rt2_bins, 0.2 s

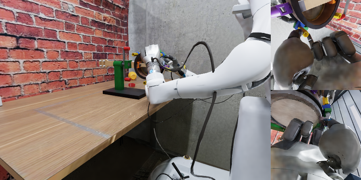R 377 -47 250, -4 97 22, -99 -1 -15, 0, tips -52 -162 220, -56 -165 222, -30 -140 134, -6 -137 139, 10 -146 127. L 365 54 247, 31 -94 -16, 58 6 81, 16, tips -56 158 216, -55 183 217, -28 153 120, -7 157 116, 12 161 110. Camera 28 820 242, 52 -83 -22, -85 -53 0

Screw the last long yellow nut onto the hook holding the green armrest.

0 128 128 128 128 128 128 255 128 128 128 128 128 128 128 128 128 128 128 128 128 128 128 127 129 128 127 128 127 194 127 126 129 128 129 128 128 128 128 128 128 128 128 128 128
